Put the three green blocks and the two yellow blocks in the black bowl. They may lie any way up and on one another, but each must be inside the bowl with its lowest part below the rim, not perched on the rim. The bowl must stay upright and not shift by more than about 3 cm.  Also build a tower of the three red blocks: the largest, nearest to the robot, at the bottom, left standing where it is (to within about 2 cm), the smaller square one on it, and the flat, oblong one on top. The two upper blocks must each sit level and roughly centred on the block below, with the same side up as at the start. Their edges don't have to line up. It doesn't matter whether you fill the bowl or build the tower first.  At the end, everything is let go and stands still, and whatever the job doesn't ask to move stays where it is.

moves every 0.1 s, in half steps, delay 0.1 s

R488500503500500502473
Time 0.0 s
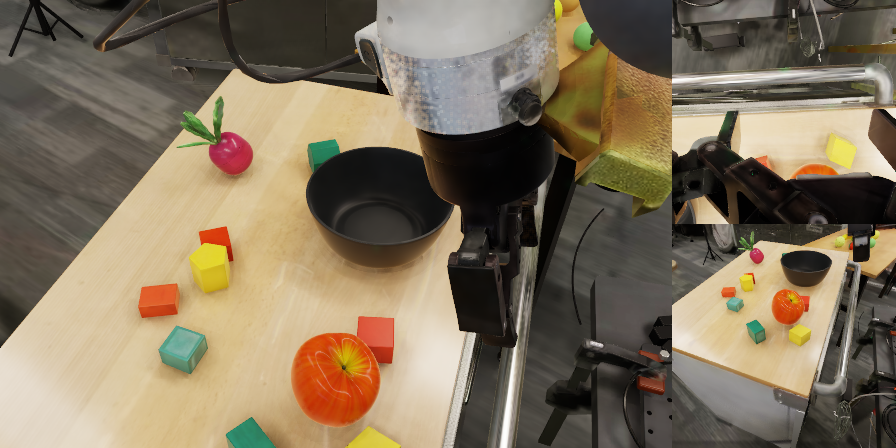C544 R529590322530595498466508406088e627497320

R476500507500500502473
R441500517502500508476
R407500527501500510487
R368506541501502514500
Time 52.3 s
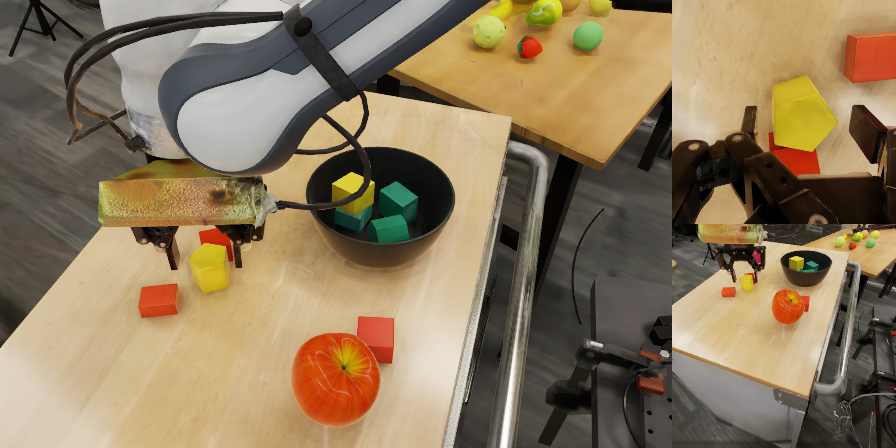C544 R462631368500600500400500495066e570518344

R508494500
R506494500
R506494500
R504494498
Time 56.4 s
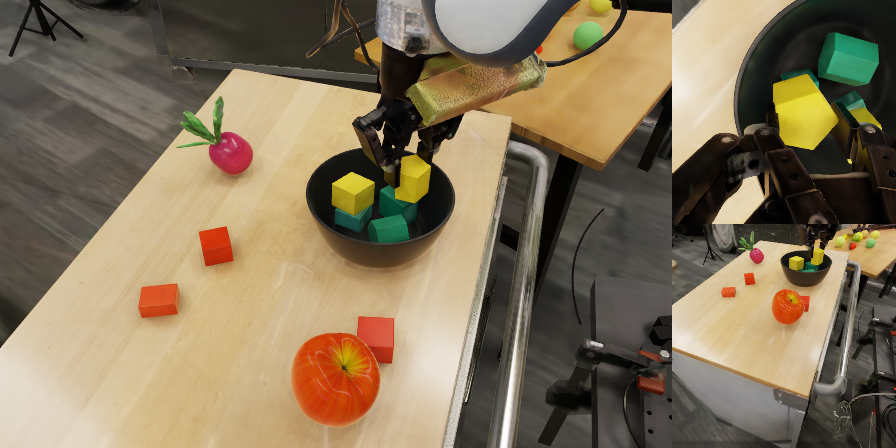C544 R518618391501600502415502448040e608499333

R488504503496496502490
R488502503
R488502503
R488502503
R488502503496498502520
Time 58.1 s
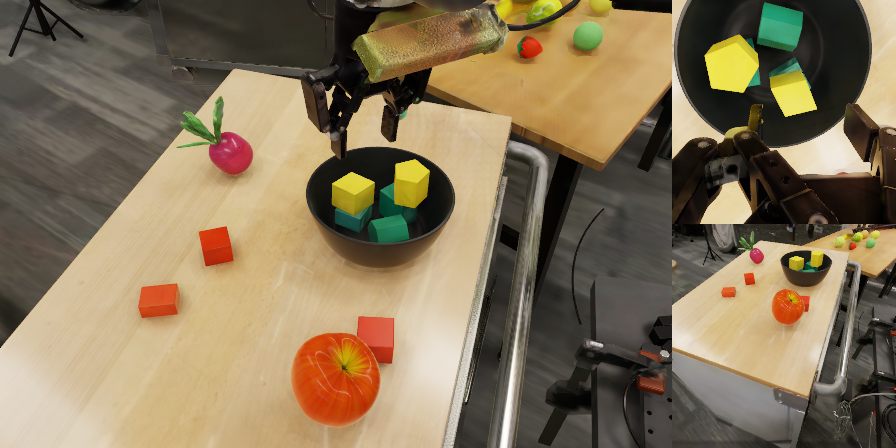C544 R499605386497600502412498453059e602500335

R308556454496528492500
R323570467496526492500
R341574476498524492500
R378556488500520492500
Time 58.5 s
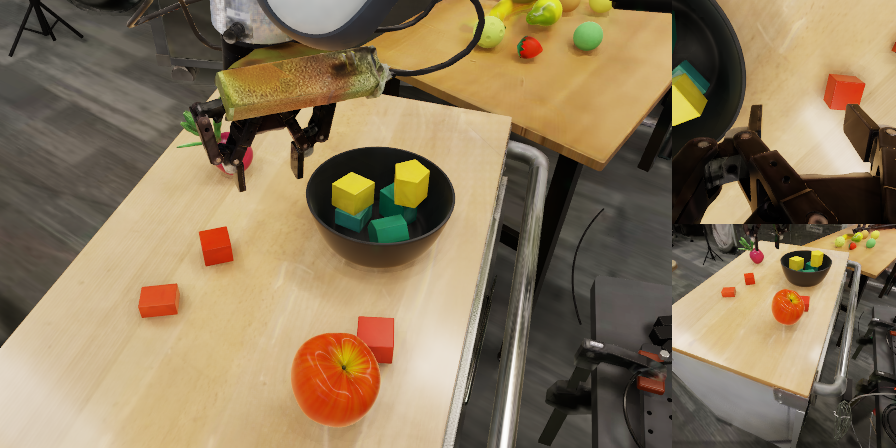C544 R474613378497600499407497464059e586508341

R410536496500516492500
R446514503502510492500
R472500507502508494500
R486492507502506494500
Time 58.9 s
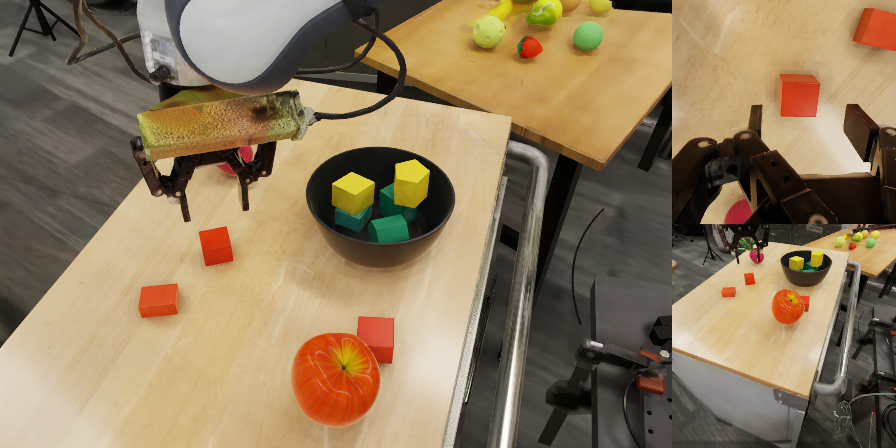C544 R464619377498600498405498469059e575514344

R494492504502504494500
R498492504502504494500
R498496502502504494500
R500498502502502494500
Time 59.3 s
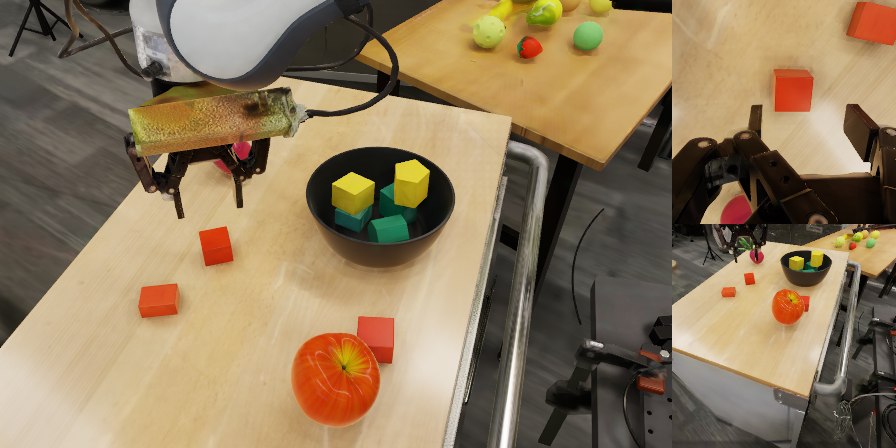C544 R463618377498600498405498469059e574515344

R500498502502502494500
R500498502502502494500
R500498502502502494500
R500498502502502494500
R498498502502502496500
R496498500
R496500500
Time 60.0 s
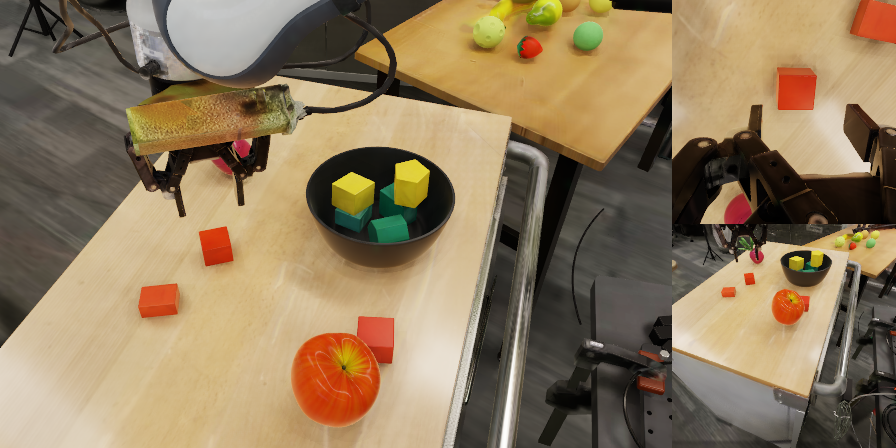C544 R463618377500600499405500470059e574515344

hold
hold
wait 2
R500512498
R502524496
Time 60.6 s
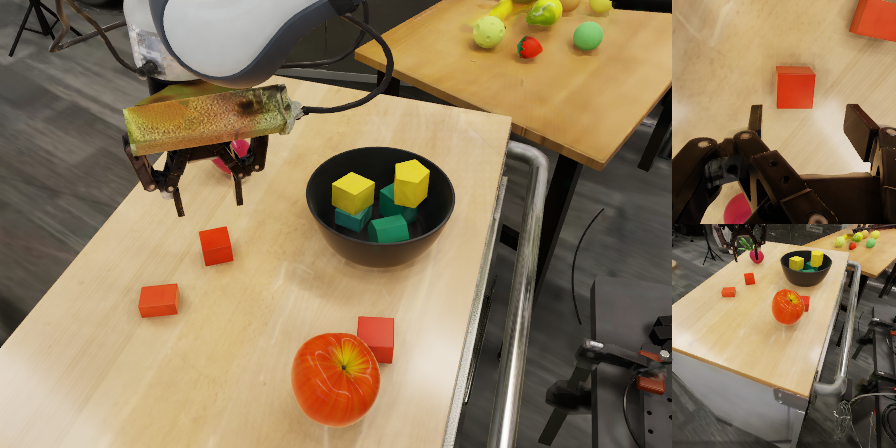C544 R463618377500600499405500470059e573516345

R502548496
R502568498
R500572500
R498572500
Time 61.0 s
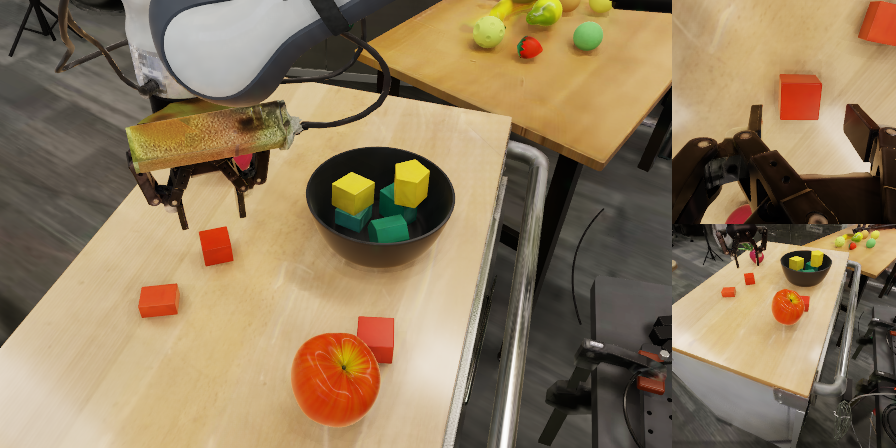C544 R463625377502600499405502470059e571518345

R500554500
R500536502
R500518502
R502506502
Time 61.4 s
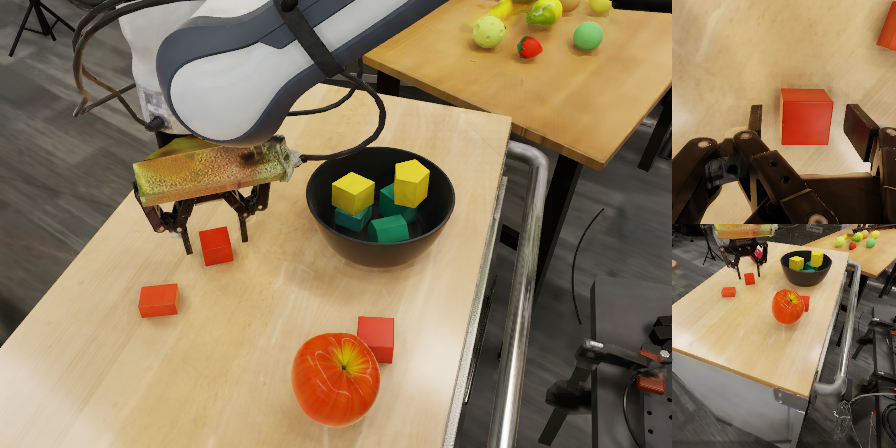C544 R463632377503600498405502470059e569520347

hold
hold
hold
hold
R506500500
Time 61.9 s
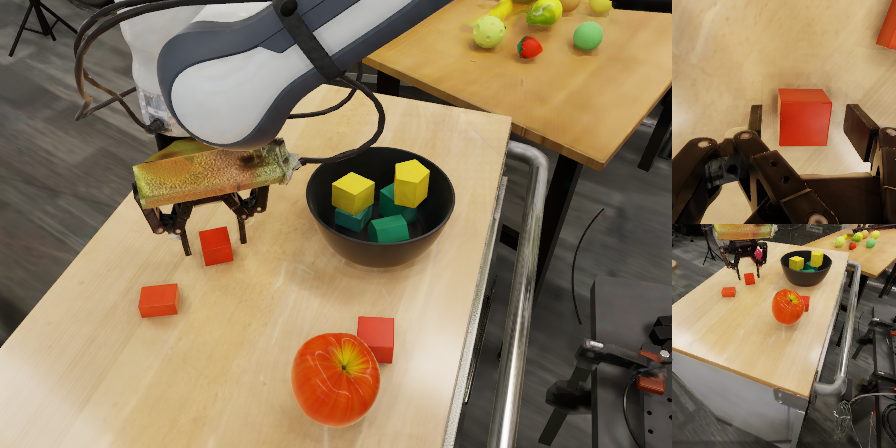C544 R462633377501600499405501470059e569521347

R508498500
R508494500
R508492500
R506492500
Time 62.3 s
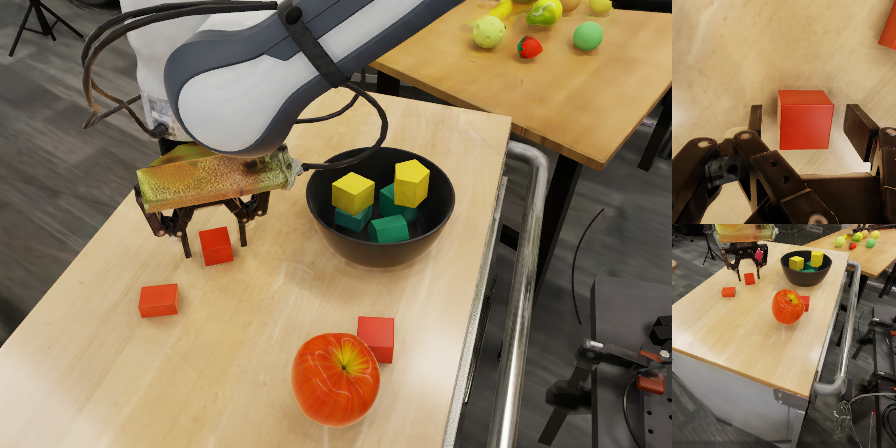C544 R463633377500600499405500470059e569520347

R506492500
R504494500
R504494500
R504494500502502500460
R504494500502502500460
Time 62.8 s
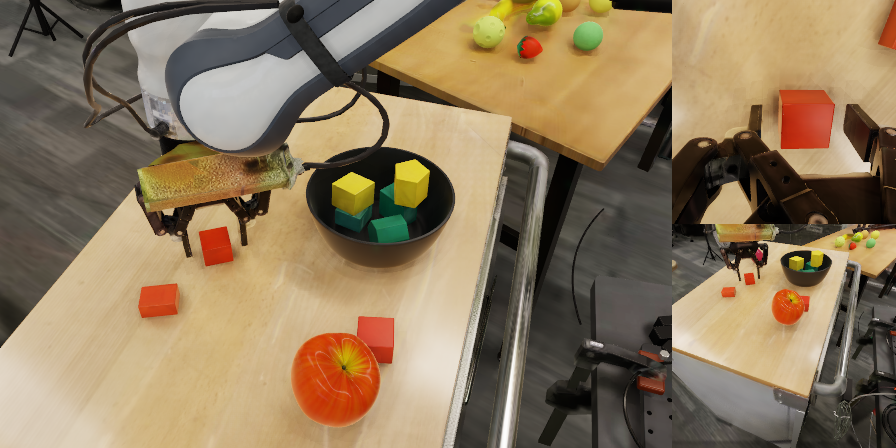C544 R463633377500600499404500470055e569520346

R504494500502500500460
R504492500500500500460
R508480498500500500466
R510470497500500498467
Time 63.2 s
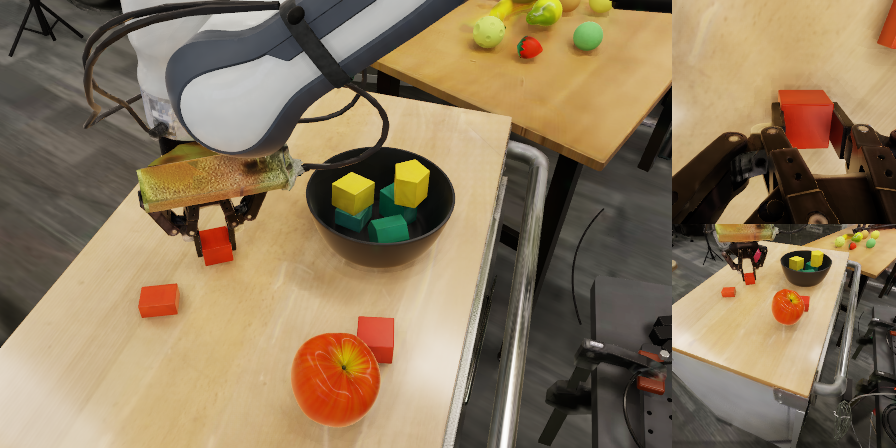C544 R463633377500600500404500471033e570519346

R531434482500506498467
R552404467500510498467
R591388438498518496490
R622384414498524496490
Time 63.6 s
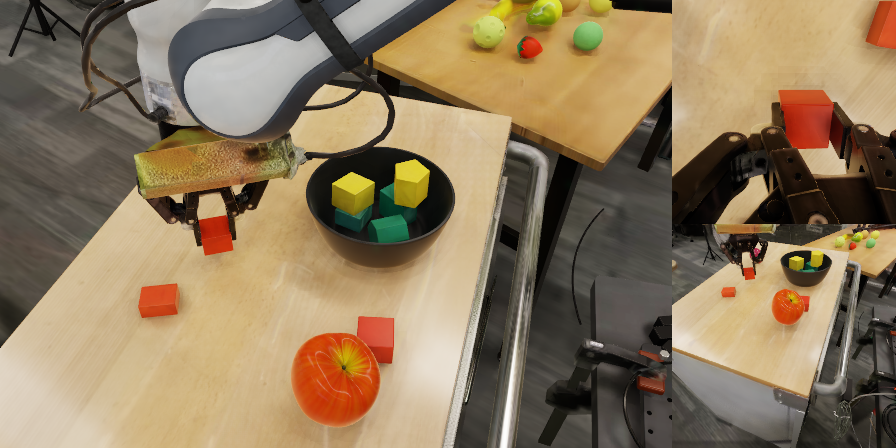C544 R465624375499600501403499475033e576514343

R649410395496528496490
R664438382494530498490
R670466380494532498490
R668484382494532500490
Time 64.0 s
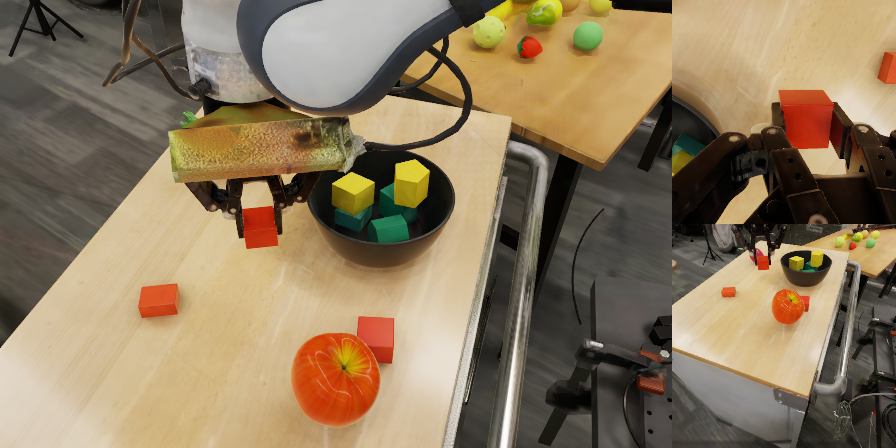C544 R484613361501600502401501488033e592504334

R645502397496530502490
R625514412496526504490
R589534434496520504490
R560552453496514504490
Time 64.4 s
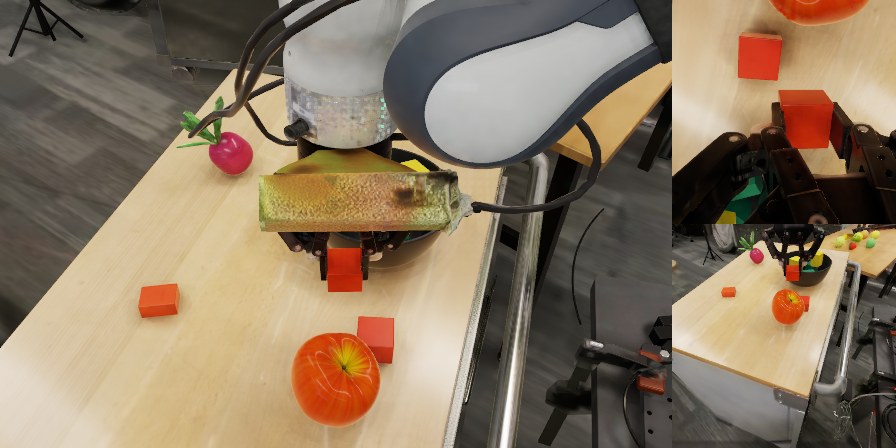C544 R503615348502600502400502501033e607498327

R531556472494508504490
R513554481494506502490
R501538486494504502490
R493526490494504502490
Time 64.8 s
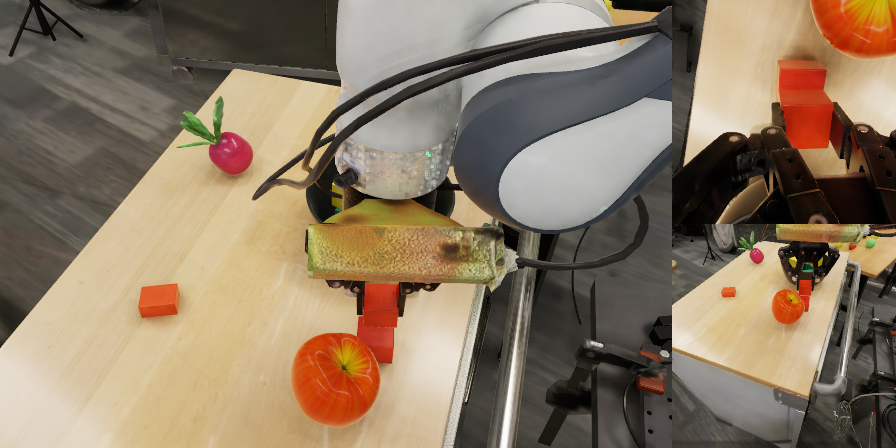C544 R509623346501600502400501504033e610498326

R487516489494502502490
R487510489
R486506491
R486504491
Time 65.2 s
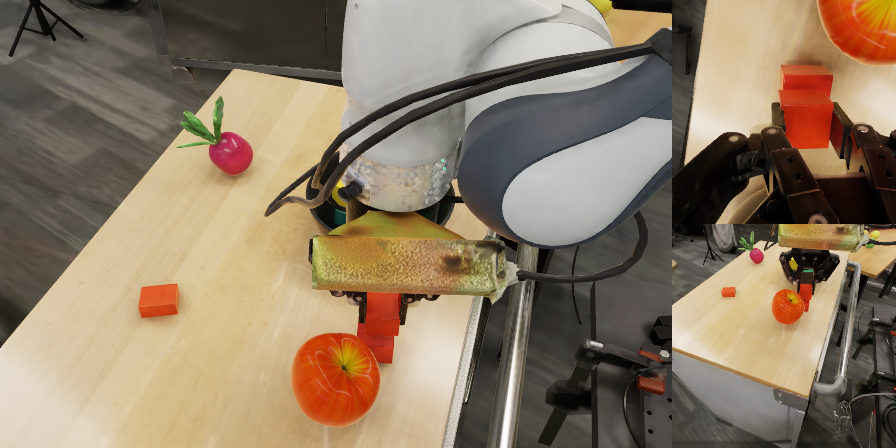C544 R509624346500600502400500504033e610498326

R486502491
R488504491
R488504491
R488504491
R486502491
R486502491
R488502491
R488502491
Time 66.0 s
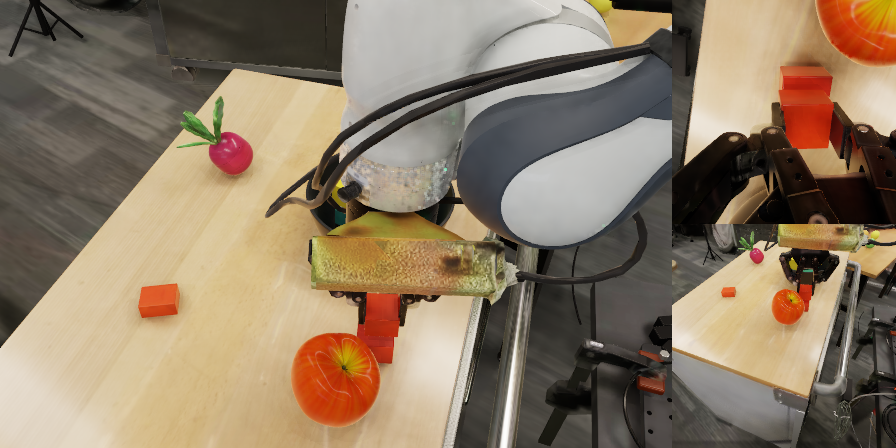C544 R509625345500600502400500505033e610498326

R488502493
R488502493
R486500491
R483500489
R483500487
R481498485
R481498487
R481498489
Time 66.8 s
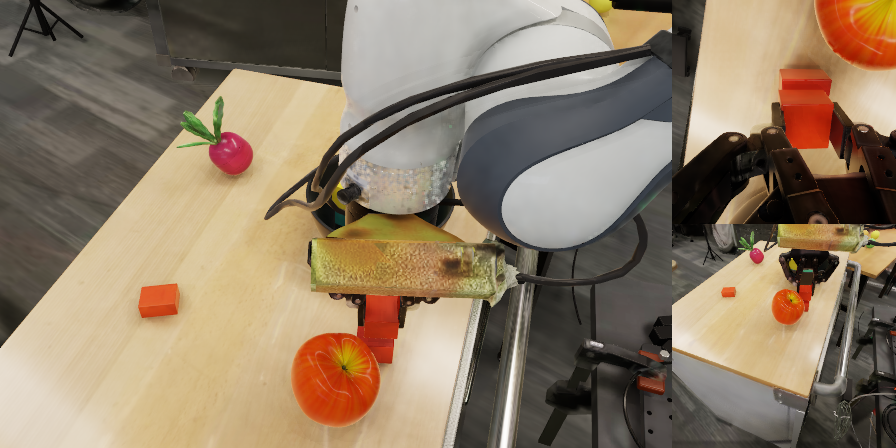C544 R509625345500600502400500504033e609498326

R480498491
R482498491
R484500493
R490502496
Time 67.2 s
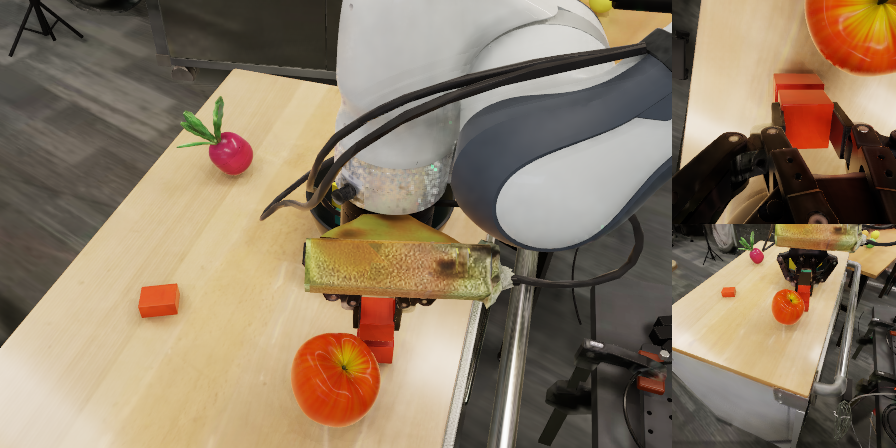C544 R507624344499600500400499505033e609498326

R494502498
hold
hold
hold
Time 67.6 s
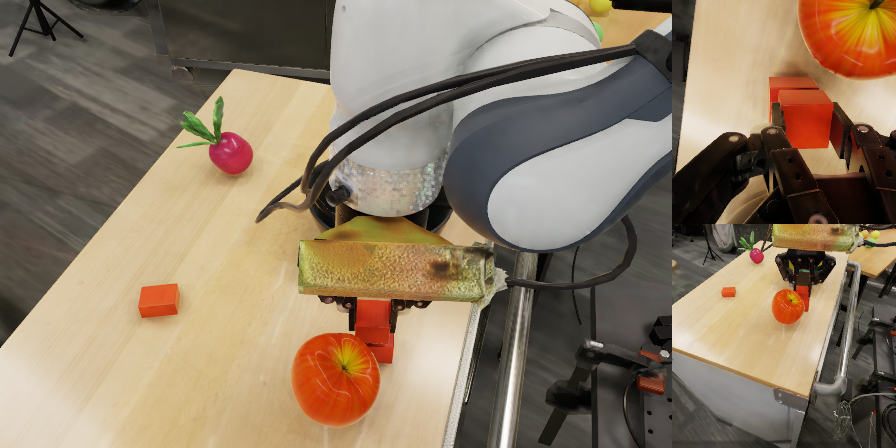C544 R506625343499600500400499505033e608498326

hold
hold
R504498502
R504498502
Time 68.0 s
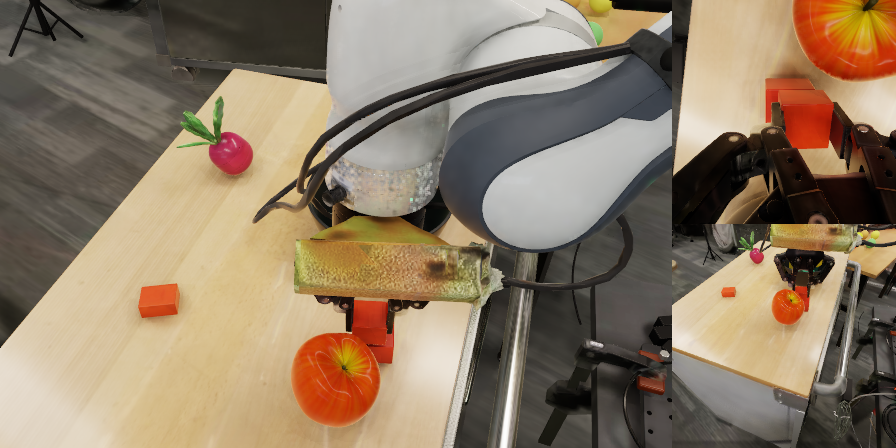C544 R506625343499600500400499505033e607498326

R504498502
R504498500
R504498500
R508500500
R510500502
R510502502
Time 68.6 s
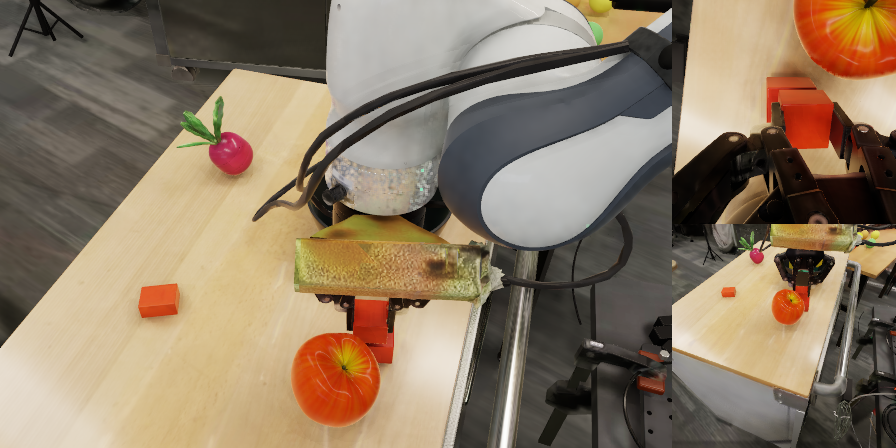C544 R506625344500600500400500506033e607498326

R512502503
R510502502
R510502502
R510502500
R510502500
R510502500
R510502500
R510502500
R510502500
R508500500
R506498500
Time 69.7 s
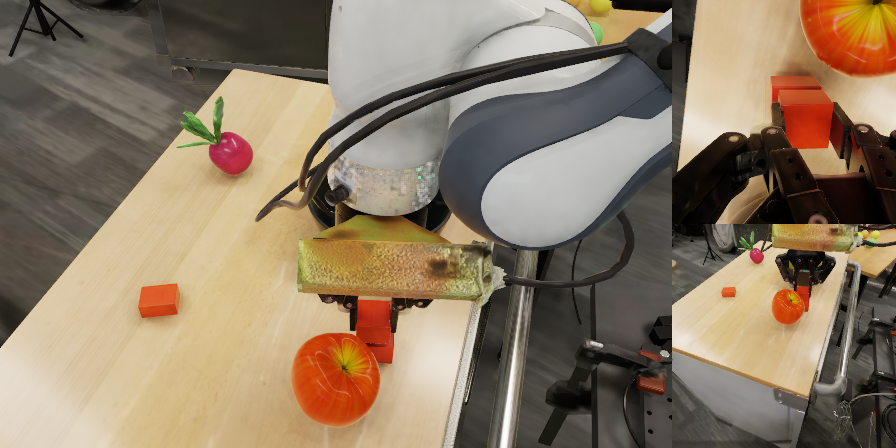C544 R507625344501600499400501505033e607498326

R504496502
R502496502
R502494502
R502494502
R502494502
R502494502
R502494502
R502494500
R502496500
hold
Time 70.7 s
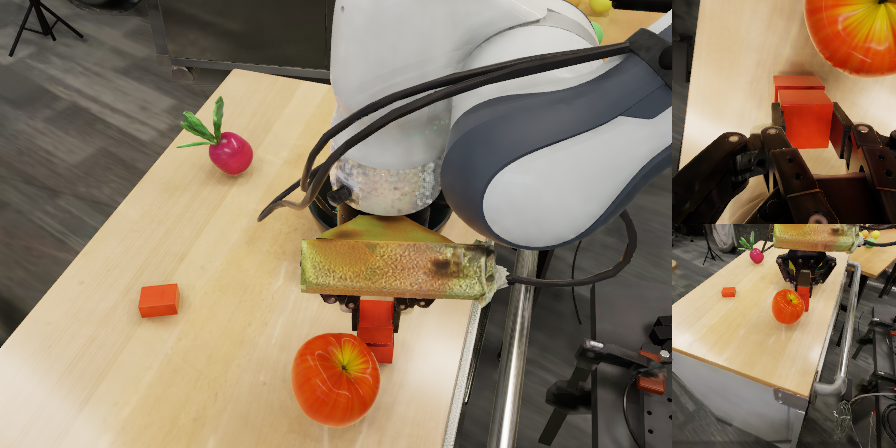C544 R507625344500600499400501505033e608498326

hold
hold
hold
R500498500500500500531
R500498500500500500531
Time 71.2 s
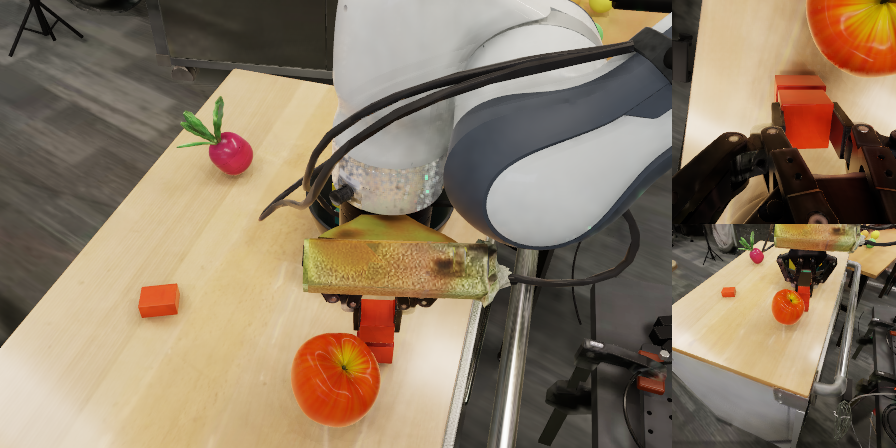C544 R508625344500600499400500505033e608498326

R498498500500500500531
R500500500500500500523
R500488500500500500513
R500476500
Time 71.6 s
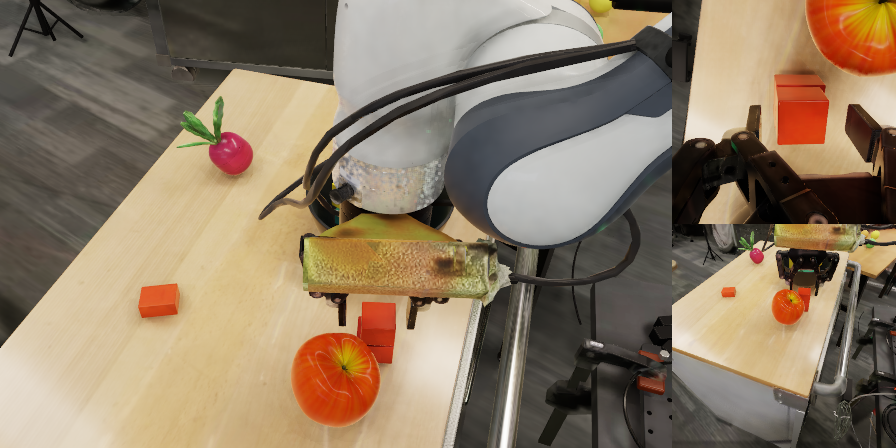C544 R508625344500600499400500505065e609498326

R490452501
R482432505
R447434513500496498500
R417444520500494498500
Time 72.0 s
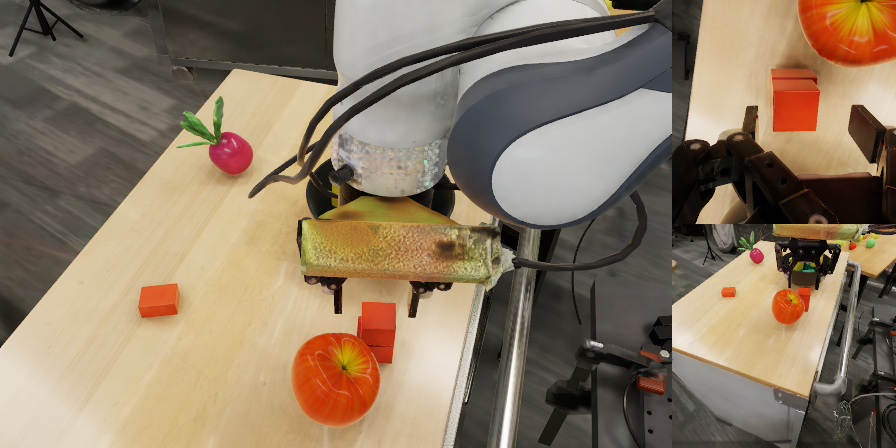C544 R506617344499600500400499504065e610498326

R378470530500492498500
R350494539500490496500
R327514547500488492500
R315526555500486490500
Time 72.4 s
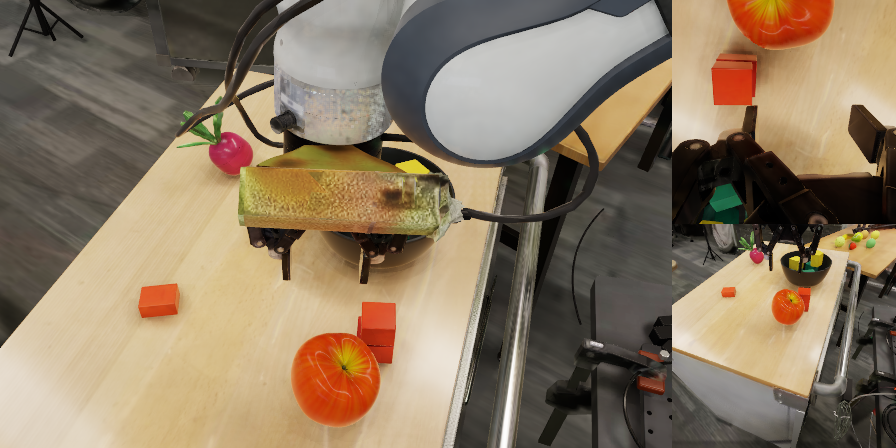C544 R490610347496600499400496500065e602500329

R311530559500486490500
R311530559502488492500
R329538554502490492500
R345546548504490492500
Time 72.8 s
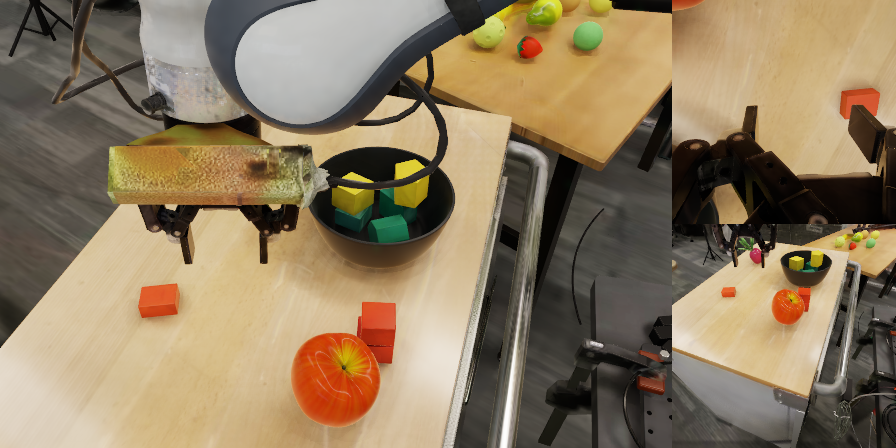C544 R467611353497600498400497494065e583508336

R380548538504492492500
R408544529506494494500
R439534519506496494500
R461522514508498494500
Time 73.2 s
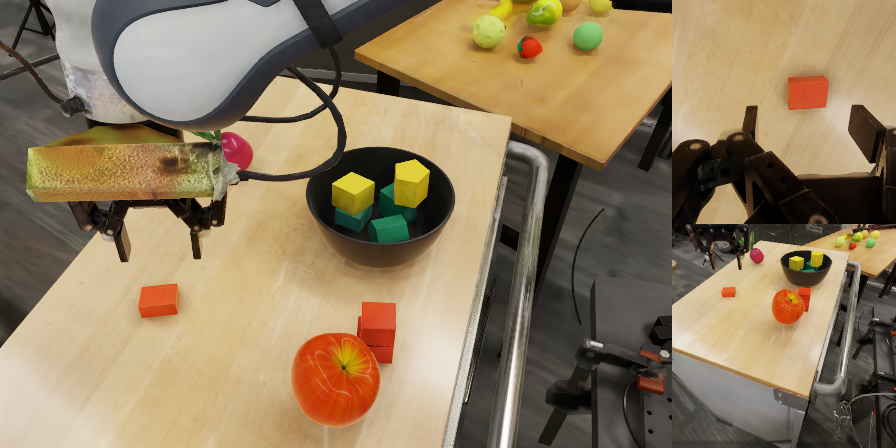C544 R453616356498600496400498491065e571517340

R477514511508498494500
R483512511508500494500
R487512511508500494500
R489516513508500494500
